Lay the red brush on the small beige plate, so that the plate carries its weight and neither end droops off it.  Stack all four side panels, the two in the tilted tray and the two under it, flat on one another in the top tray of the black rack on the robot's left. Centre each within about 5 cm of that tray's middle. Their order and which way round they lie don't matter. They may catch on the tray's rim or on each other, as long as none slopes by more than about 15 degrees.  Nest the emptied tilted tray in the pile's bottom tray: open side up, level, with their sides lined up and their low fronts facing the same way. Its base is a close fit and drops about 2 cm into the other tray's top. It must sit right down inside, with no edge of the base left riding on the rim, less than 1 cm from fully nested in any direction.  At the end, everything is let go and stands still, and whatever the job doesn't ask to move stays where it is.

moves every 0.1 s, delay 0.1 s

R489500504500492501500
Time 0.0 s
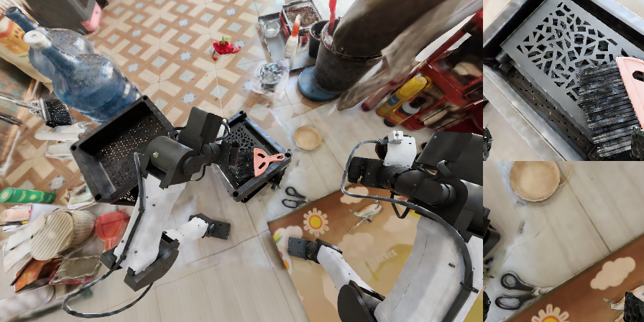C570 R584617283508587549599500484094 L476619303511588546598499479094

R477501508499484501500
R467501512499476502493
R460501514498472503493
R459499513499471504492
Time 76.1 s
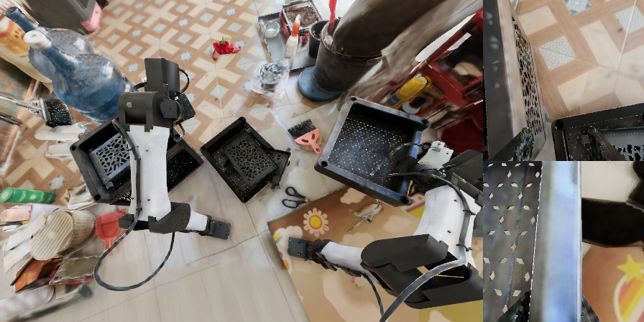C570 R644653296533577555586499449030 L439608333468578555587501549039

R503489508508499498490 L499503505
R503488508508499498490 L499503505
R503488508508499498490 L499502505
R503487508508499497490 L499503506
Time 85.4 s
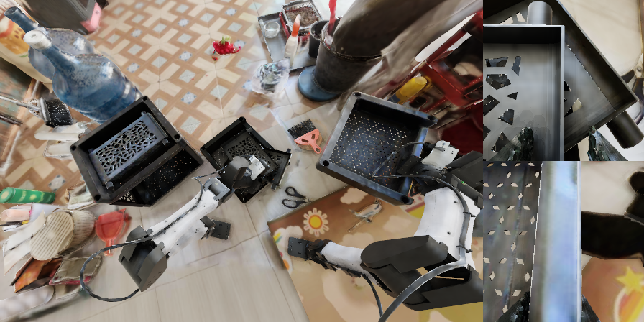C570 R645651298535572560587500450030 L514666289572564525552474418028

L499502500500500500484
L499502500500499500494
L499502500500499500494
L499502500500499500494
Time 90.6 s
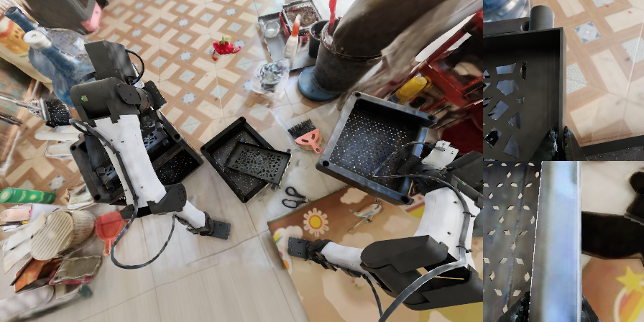C570 R645651298535572560587500450030 L419599338467574559585496552006

L461496502504483504494
L470503500501486503494
L477508499498489502494
L481507497498491502494
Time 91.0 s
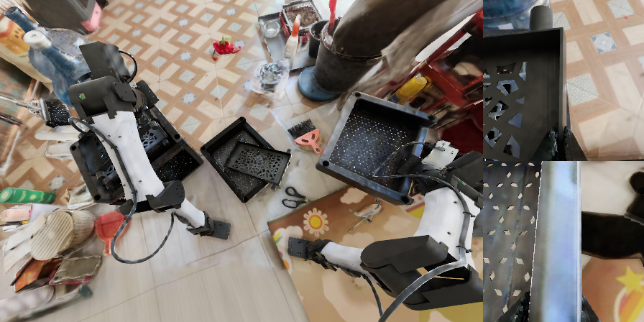C570 R645651298535572560587500450030 L412600340461573556580496560006

L481507495498492502494
L482509495497492502494
L483508495497492502494
L484505496498493502494
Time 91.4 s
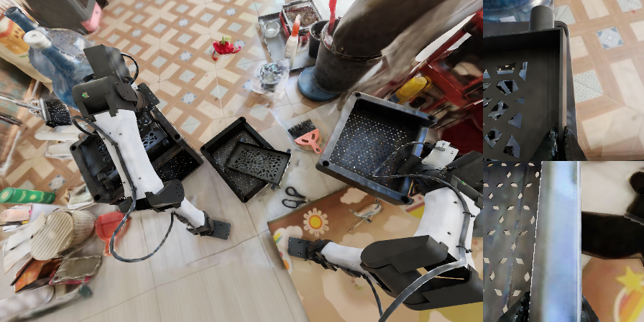C570 R645651298535572560587500450030 L410603340461575553579497562006

L484507496498493502494
L484506496498493502494
L486504496499493502494
L487499496500494503494
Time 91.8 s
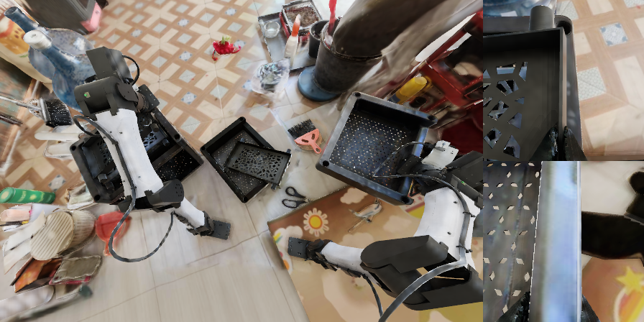C570 R645651298535572560587500450030 L409606340461577551578498562006

L487499496500494503494
L487498495500494503494
L487498495500494503494
L487498495500494503494
L487498495500494503494
L487498495500494503494
L488498495500494503494
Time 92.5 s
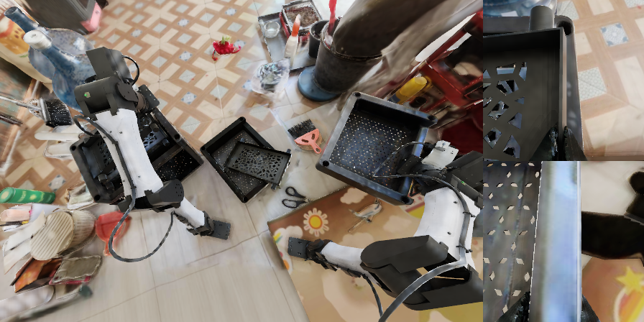C570 R645651298535572560587500450030 L408606339461577551578498563006

L491498497500495502494
L495499498500497501494
L497499499
L498499499
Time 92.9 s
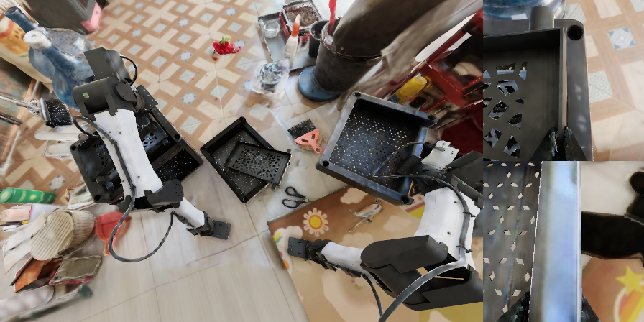C570 R645651298535572560587500450030 L407605339458576550576499565006

L498499499
L498499499
L498499499
L498499499
L498499499
L498499499
L498499499
L498499499
L499510500499498504494
L499522501497498506494
L499525499497499507494
L499509497502500508494
L500495495506501506494
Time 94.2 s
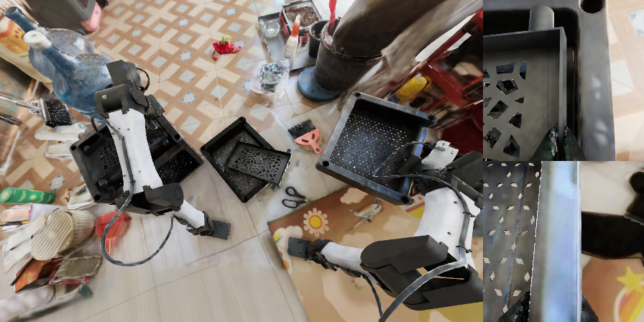C570 R645651298535572560587500450030 L404618339454579540574509567006

L499492493506501504494
L500495495504502504494
L502499496502502504494
L504500497501502504494
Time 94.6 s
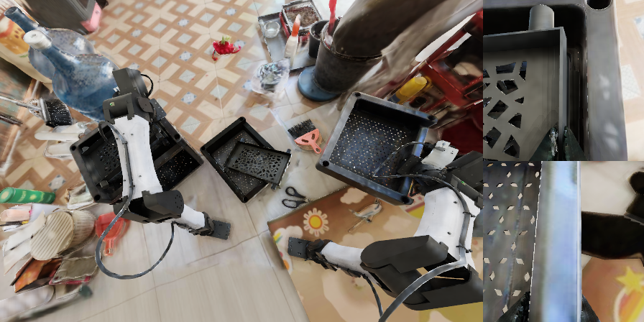C570 R645651298535572560587500450030 L403620338450576542573511567006

L504499496500502503494
L504499496500502503494
L505499496500502503494
L505500495500502503494
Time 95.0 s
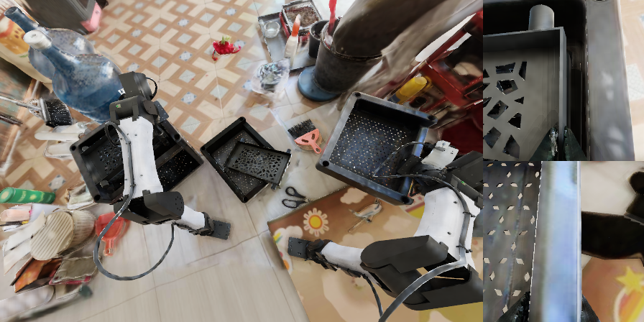C570 R645651298535572560587500450030 L403623338448575540573515567006

L505497495
L506494495
L506493496
L505493496
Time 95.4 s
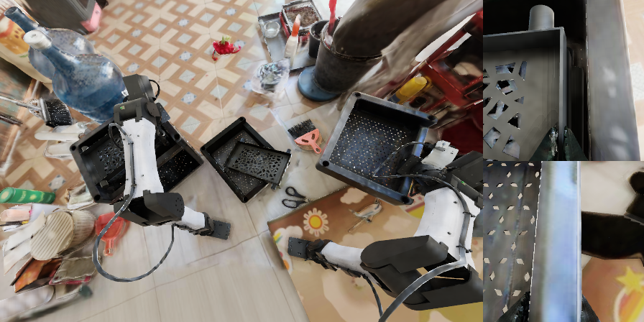C570 R645651298535572560587500450030 L403625338447574540573517566006

L505493495
L505493495
L505493496
L504493495
L504493495
L505493496
L505493496
L505493496
L505493495
L505493496
L505493495
L504493495
R500503500 L505494495501502500514
R500506501 L505494495501502500508
R500505500 L506479496501502500506
R500505500 L507466497
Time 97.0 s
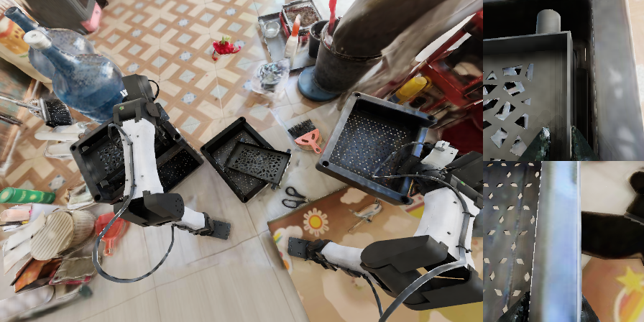C570 R645652298534572560587500450030 L402624338446574540573517567015

R501503501 L506452496
R501502501 L507467494497502499500
R501502501 L517482489493504497500
R501502501 L527491488490506496500
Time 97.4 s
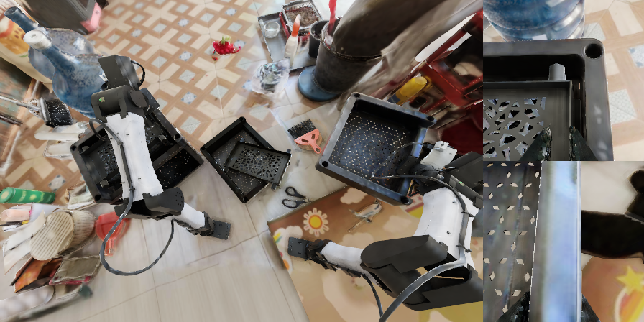C570 R645652298535572560587500450030 L402607340444568548572512568015

R501502501 L532486490492507496500
R501502501 L542492490494509496508
R500502501 L547504488493509494508
R501502501 L552513488492510494505
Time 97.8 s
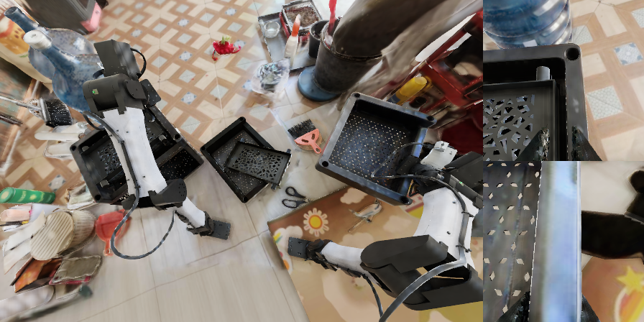C570 R645652298535572560587500450030 L410600341447568551577512563020

R500502500 L540509487494507494500
R500502500 L539506485495507494506
R500503500 L542501484498507494506
R500503501 L549500484498509494500
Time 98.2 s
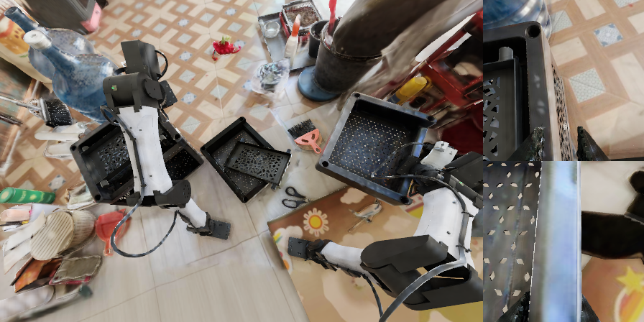C570 R645652298535572560587500450030 L422603343454572552582512556026

R500502501 L541499483498507494500
R500503500 L539499482498507494505
R500503500 L540502480497507494505
R500503500 L546503478496509493500
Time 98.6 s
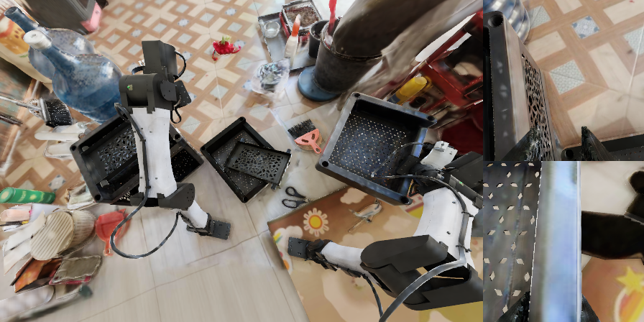C570 R645652298535572560587500450030 L435604343460573556587510549031

R500503500 L539502479497508494500
R500503500 L537504477496508494500
R500502500 L538506475496508494500
L544506475496510493500
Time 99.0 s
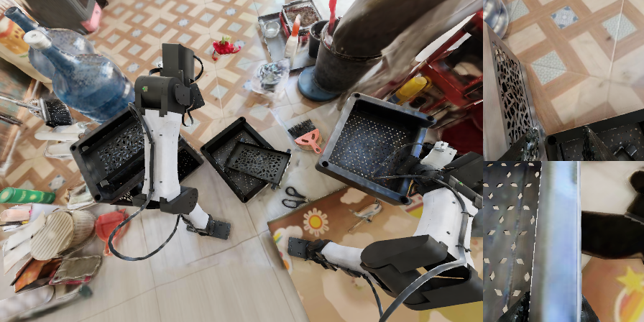C570 R645652298535572560587500450030 L447606342467575558591508541032

L537503478497509493500
L535504478498508493506
L536506476498509493505
L543507475499510492500
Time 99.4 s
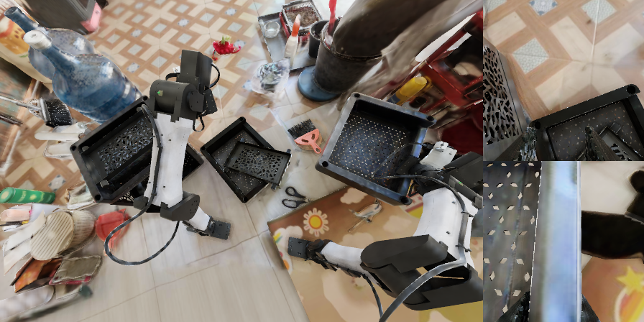C570 R645652298535572560587500450030 L458609338474578557594507533036

L536501481501509492500
L535502481501508492500
L535505480501509492500
L541508476500510492500
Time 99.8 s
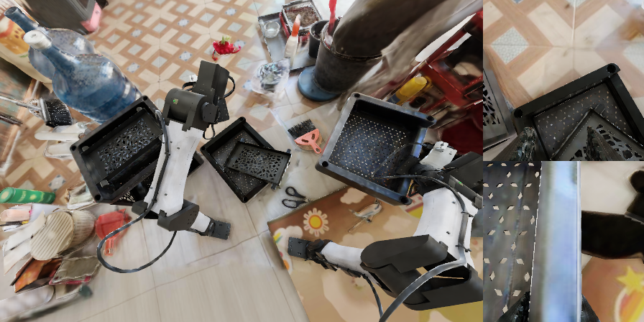C570 R645652298535572560587500450030 L468613334482579558597505524037

L534503480501509492500
L534502480501509491500
L534506478500509491500
L539510474499510491500
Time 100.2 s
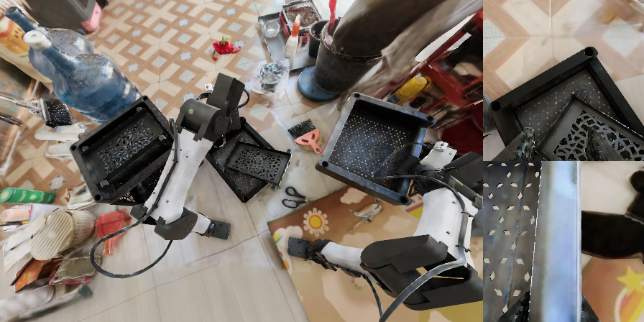C570 R645652298535572560587500450030 L479618330490580559599502515037

L533505478500509492500
L532504479500509491500
L533505478500509491500
L539509474499510491500
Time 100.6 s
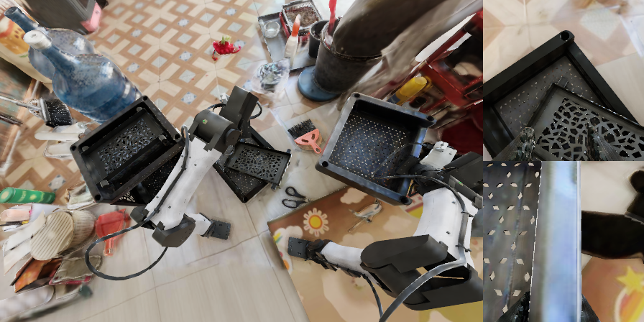C570 R645652298535572560587500450030 L488622325498581558600499506037

L533505477499509492500
L532505479499509492500
L533506478499509491500
L538509474498511491500
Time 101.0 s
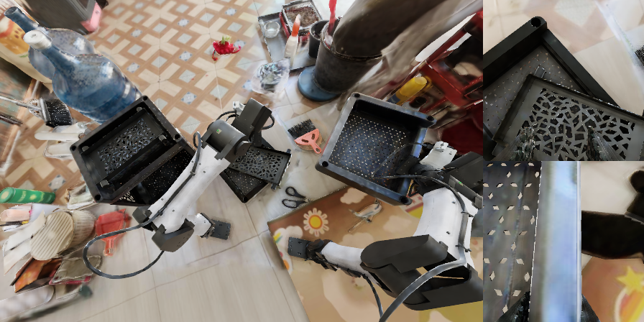C570 R645652298535572560587500450030 L498627320506582557600495497037

L532504477498509492500
L531504478498509491500
L533506477498509491500
L538512473497511492500
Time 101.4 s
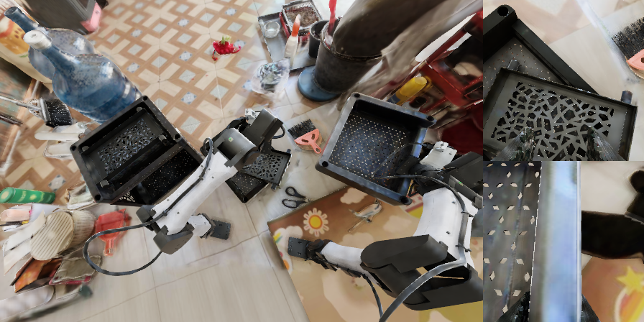C570 R645652298535572560587500450030 L508631316514582555599491488037

L532506476497510492500
L532506478498509492500
L533508478497509492500
L538513475496511493500
